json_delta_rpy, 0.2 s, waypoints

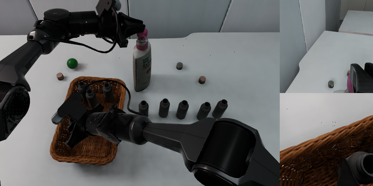R 297 204 76, 35 62 -70, 86 -51 -1, 30. L 503 8 274, 33 -90 -28, -94 -34 0, 9. Camera 3 2 696, 55 1 -84, 0 -100 -1

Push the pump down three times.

{"right": {"position": {"x": -0.4, "y": 3.0, "z": -1.9}, "rotation": {"roll": 0.4, "pitch": -0.2, "yaw": 0.2}, "grip": 0.20}}
